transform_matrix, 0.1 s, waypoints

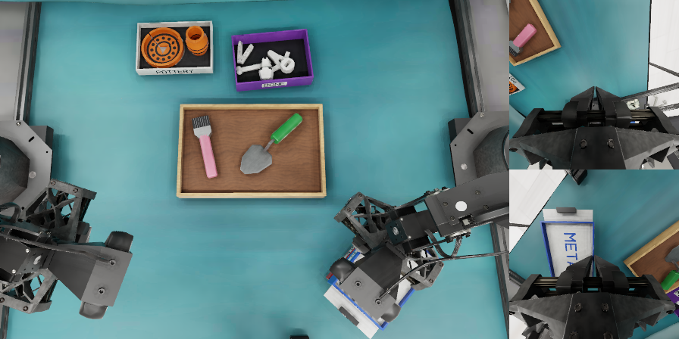R -144 -177 78, -21 17 -96, 69 72 -2, 3. L -125 246 154, 0 -1 -100, -94 33 -1, 1. Camera -128 -3 673, 20 0 -98, -2 -100 0
right matrix: -0.692 0.690 -0.210 -0.144 0.669 0.723 0.172 -0.177 0.270 -0.022 -0.963 0.078; gripper: 0.003
left matrix: -0.328 -0.945 0.005 -0.125 -0.945 0.328 -0.009 0.246 0.007 -0.007 -1.000 0.154; gripper: 0.001

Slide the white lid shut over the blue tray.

right matrix: -0.687 0.697 -0.205 -0.141 0.679 0.716 0.163 -0.180 0.260 -0.027 -0.965 0.076; gripper: 0.000
left matrix: -0.328 -0.945 0.002 -0.125 -0.945 0.328 -0.008 0.246 0.007 -0.004 -1.000 0.154
